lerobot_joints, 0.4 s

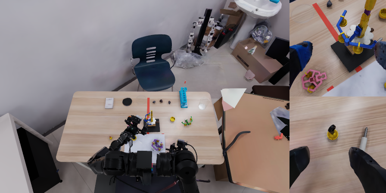R joints -34 13 -8 96 19 -21 -7, 203 -204 58, 74 -18 -65, -23 -97 0, 45. L joints -8 -39 40 107 -31 12 26, 328 55 186, 76 -43 -49, -52 -85 -6, 79. Camera -139 9 1249, 53 2 -85, 1 -100 -2
{"right_j1.pos": -34.5, "right_j2.pos": 13.0, "right_j3.pos": -8.0, "right_j4.pos": 96.4, "right_j5.pos": 19.4, "right_j6.pos": -20.6, "right_j7.pos": -6.8, "right_grip.pos": 49, "left_j1.pos": -8.1, "left_j2.pos": -38.9, "left_j3.pos": 40.4, "left_j4.pos": 107.3, "left_j5.pos": -30.7, "left_j6.pos": 12.4, "left_j7.pos": 25.8, "left_grip.pos": 87}

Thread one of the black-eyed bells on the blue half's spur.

{"right_j1.pos": -31.6, "right_j2.pos": 12.1, "right_j3.pos": -8.1, "right_j4.pos": 91.9, "right_j5.pos": 19.8, "right_j6.pos": -19.6, "right_j7.pos": -5.1, "right_grip.pos": 48, "left_j1.pos": -8.1, "left_j2.pos": -38.9, "left_j3.pos": 40.4, "left_j4.pos": 107.3, "left_j5.pos": -30.7, "left_j6.pos": 12.4, "left_j7.pos": 25.8, "left_grip.pos": 88}
